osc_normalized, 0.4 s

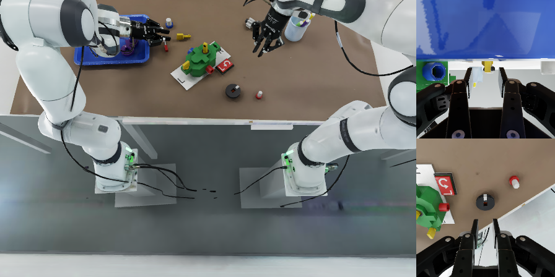R 327 -177 194, -29 30 -91, -74 -67 1, 23. L 520 194 43, 18 -89 -42, 98 19 2, 36. Camera -281 14 1001, 31 -1 -95, 1 -100 1

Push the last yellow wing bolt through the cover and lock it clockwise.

[-0.004, -0.003, -0.002, -0.002, 0.004, 0.000, 0.47, 0.001, 0.002, -0.002, 0.000, 0.000, 0.000, 0.19]
